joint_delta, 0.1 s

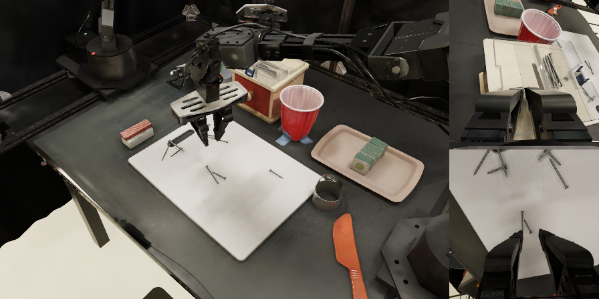R joints 7 27 -12 2 72 25, -78 10 89, -1 4 -100, 96 -29 -2, 21. L joints 55 17 14 120 -70 -90, 242 98 124, -42 -70 -58, -90 25 35, 0. Camera -473 -381 619, 52 47 -71, 67 -75 0

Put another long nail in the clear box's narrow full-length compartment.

R509514508498490519501 L498505504506500502500
